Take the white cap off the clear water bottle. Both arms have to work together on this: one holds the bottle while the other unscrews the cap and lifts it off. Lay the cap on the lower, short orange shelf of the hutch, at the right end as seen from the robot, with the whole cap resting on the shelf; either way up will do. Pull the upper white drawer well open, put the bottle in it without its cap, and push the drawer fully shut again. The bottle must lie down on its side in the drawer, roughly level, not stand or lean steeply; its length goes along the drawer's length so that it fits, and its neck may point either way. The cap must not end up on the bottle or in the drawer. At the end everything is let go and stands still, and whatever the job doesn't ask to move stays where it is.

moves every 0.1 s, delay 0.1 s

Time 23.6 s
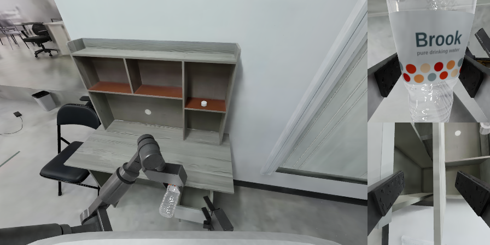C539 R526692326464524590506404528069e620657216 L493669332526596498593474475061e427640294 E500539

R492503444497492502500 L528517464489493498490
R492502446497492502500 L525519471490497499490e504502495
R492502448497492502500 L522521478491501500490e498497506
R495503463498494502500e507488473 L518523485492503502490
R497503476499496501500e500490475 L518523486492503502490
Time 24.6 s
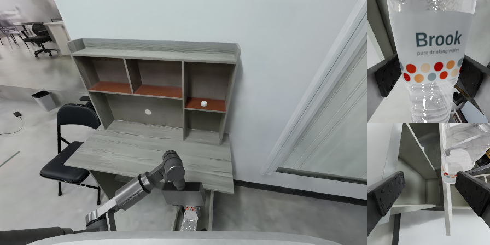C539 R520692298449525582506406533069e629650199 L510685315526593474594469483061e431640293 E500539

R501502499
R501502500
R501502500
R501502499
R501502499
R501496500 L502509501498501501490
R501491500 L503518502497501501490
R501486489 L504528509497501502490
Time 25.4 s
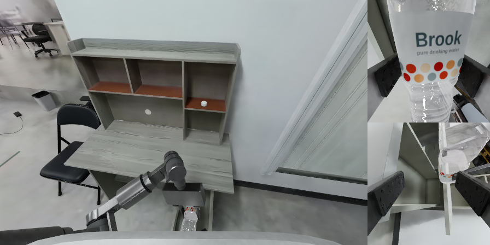C539 R521692297449527582505406534069e629649196 L511689315525593472594470484061e432638295 E500539

R500482480 L506536515496501503490e505485516
R500496470498500500493e501487475 L508529526500500503490e507480521
R499509462497499501493e501486476 L507521536504499503490
R498528471493497502473 L507523530511497503490
R497541484490495503475 L506529522517496503490
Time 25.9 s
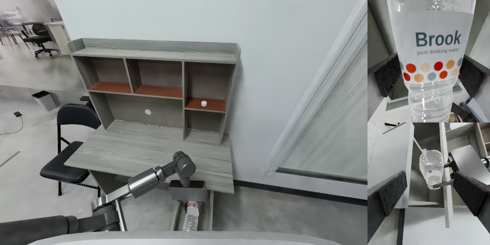C539 R520693282447530579507408540047e630645190 L514704329520595478596476483061e436633299 E500539

R498546494489496504466 L504536509515497503490
R498547498489496504472 L502538503513498503490
R498536500492496504482 L501533500507499503490
R499524501495497502490 L501528499503500502490e513506483
R499511500e493499495 L501516500e512505485
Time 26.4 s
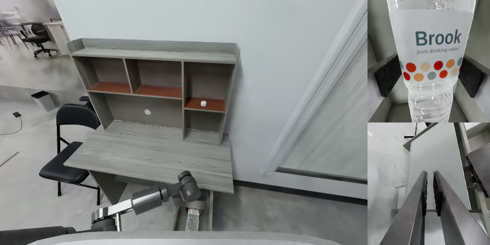C539 R520713281440539570509417555004e632647195 L515721333515599497597484483061e437638293 E500539

R499502500e492497489 L502509497
L500504499500500500519
L500501500500500500519
L500500500500500500508
hold
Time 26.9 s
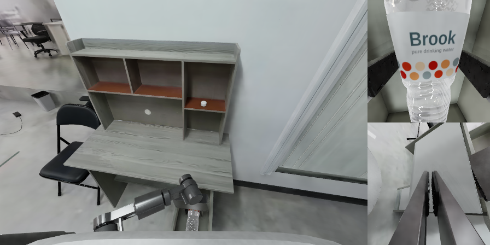C539 R519714281439540569509417555003e631647194 L515724331515599497597484483079e438639290 E500539

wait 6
L498488500
L496476500
R501500503 L493458500503500499500
R501500505 L490444500504499499500e489507496
R500500512 L482442502504499499500e488506498
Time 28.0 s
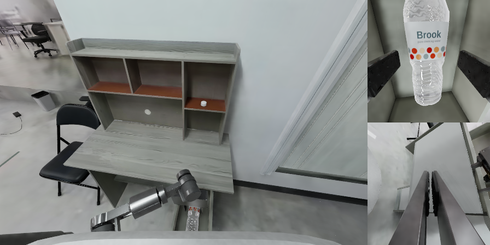C539 R519714282439540569508417555003e630648196 L512703332517599501597484483079e433641291 E500539

R500500519e497504508 L476443504504499498500
R502499528501502500500 L463450510505499499506
R504499534503503499500 L454457513505499499506
R507499548507506497500 L447461517506499499507
R509499558510509495500 L444464518506499499505
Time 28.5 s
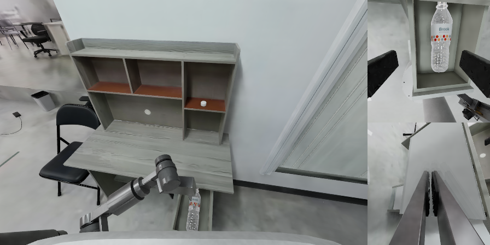C539 R521715297443538573509414551002e626652202 L493681337519598510597483483088e423642293 E500539

R509498561511510494500 L447468517505499499506
R509498562512510494500 L452471516505499499500
R510498563512510494500e482516545 L470482511503499500500
R510497563512510494500e480514548 L485492505
R510497563512510494500 L495497501
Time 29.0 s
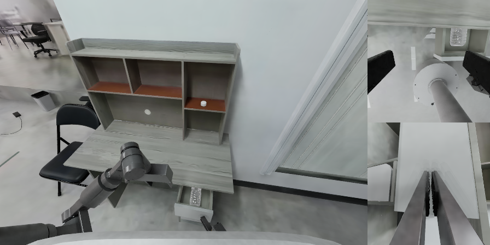C539 R526715329462526589507405531002e614659218 L474669343520597516597483484094e409642296 E500539

R509496561512509494500 Le503502497
R506496549508506496500 Le504502497
R504496538505504498500
R503498523502502499500
R501498512
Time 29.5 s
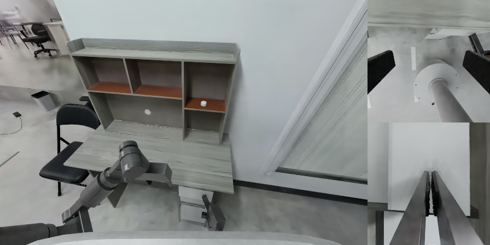C539 R530714352473516595503402518002e605662234 L473668343520597517597483483094e410642296 E500539

R501500505
Re496500497
Re496500496
hold
hold
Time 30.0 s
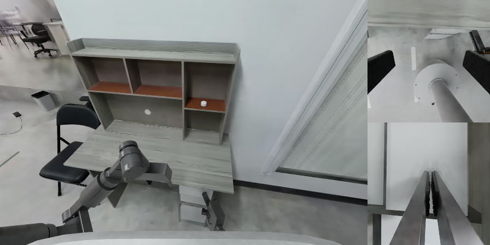C539 R530714354474516595503402518002e604662235 L473669343520597517597483483094e410642296 E500539

R501500501
R500500502
R500500503
R501499503
R501499503
R501500503e495500497
R500500503e494500497
R500500502
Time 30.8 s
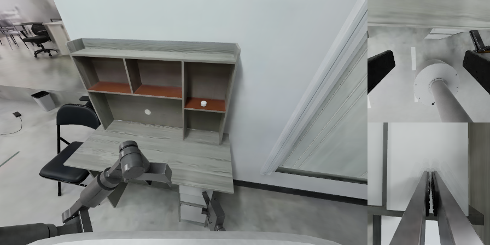C539 R530714355473517595503402518002e603662235 L473669343520597517597483483094e410642296 E500539

R500500500
R500500500
R501499500
R501499499
hold
R502498492
R504497484
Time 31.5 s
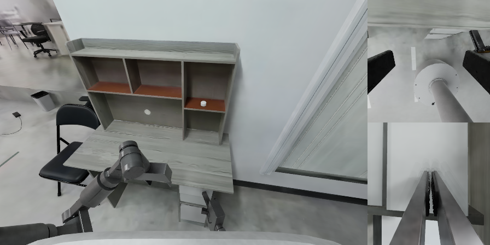C539 R530713354473516595503402518002e604662232 L473669343520597517597483483094e410642296 E500539

R509496471
R512494461
R510497467
R507498478
R503499490
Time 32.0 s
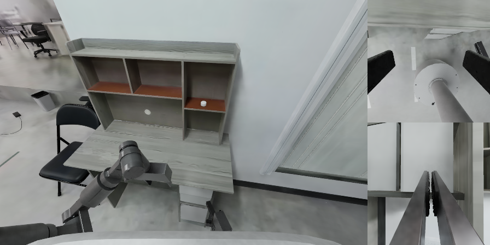C539 R534711339473516595503402518002e609660222 L473669343520597517597483483094e410642296 E500539

R501500498
hold
hold
hold
hold
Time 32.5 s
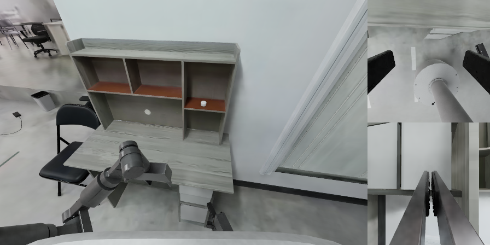C539 R535711339473516595503402518002e610660220 L473669343520597517597483483094e410642296 E500539

hold
hold
hold
hold
hold
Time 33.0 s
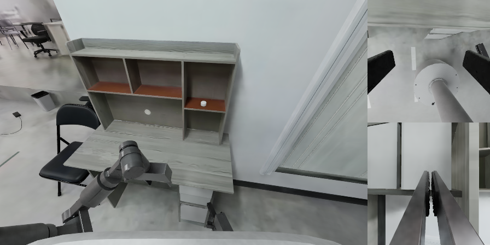C539 R535711339473516595503402518002e610660220 L473669343520597517597483483094e410642296 E500539

hold
hold
hold
hold
hold
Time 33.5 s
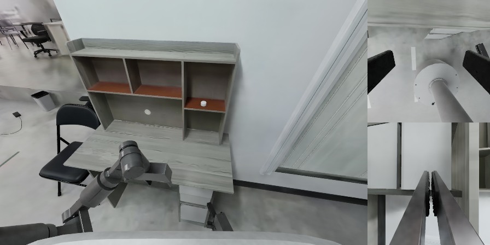C539 R535711339473516595503402518002e610660220 L473669343520597517597483483094e410642296 E500539

done
